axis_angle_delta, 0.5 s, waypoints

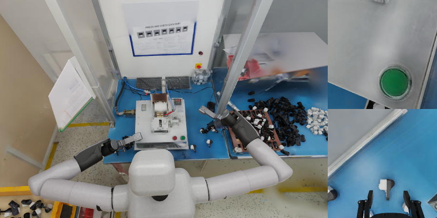R 421 -323 66, 30 28 -91, 69 -73 0, 59. L 387 187 28, 47 -27 -84, -87 -29 -40, 36. Camera -136 -25 1158, 56 -2 -83, -8 -100 -3

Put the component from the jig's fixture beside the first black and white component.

right rotation: -0.28 0.90 -0.33 0.1; gripper: 5.7
left position: -0.5 0.6 1.4; rotation: 0.89 -0.15 -0.44 0.1; gripper: 0.0
